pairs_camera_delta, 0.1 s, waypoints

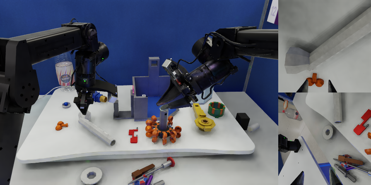R 64 32 578, -81 55 18, 46 42 79, 29. L -178 55 707, -15 84 52, 11 54 -83, 26. Camera 465, 0 -88 -48

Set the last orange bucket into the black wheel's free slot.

R: position x=-26 y=-3 z=+1 rotation rx=-9.7 ry=+4.8 rz=-0.1 grip=+1 | L: position x=-41 y=-3 z=+8 rotation rx=-1.7 ry=+0.0 rz=+3.6 grip=+1
